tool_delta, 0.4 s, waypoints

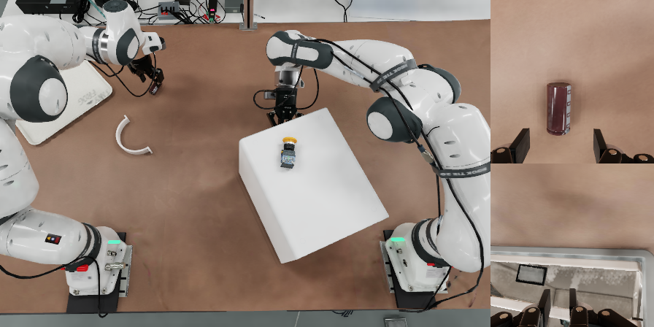R 135 949 469, -3 52 -86, 97 21 9, 22. L -381 962 717, 0 100 -2, 92 0 -39, 65. Camera 1024, -1 93 36, 100 1 0

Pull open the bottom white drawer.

R502506524500497501478 L513494536500503501501
